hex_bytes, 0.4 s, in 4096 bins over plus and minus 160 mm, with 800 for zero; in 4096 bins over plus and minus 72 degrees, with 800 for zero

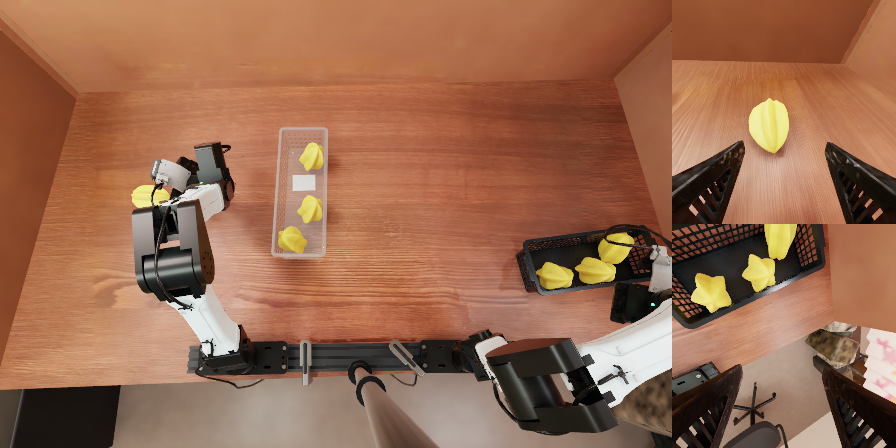R 544 681 50, 35 94 -1, 89 -34 -30, 81. L -430 822 370, -88 42 20, 18 -8 98, 86. Camera 896, -2 95 31, 100 2 0

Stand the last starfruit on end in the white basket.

8008008008008008001E88028057F88008017F90FD
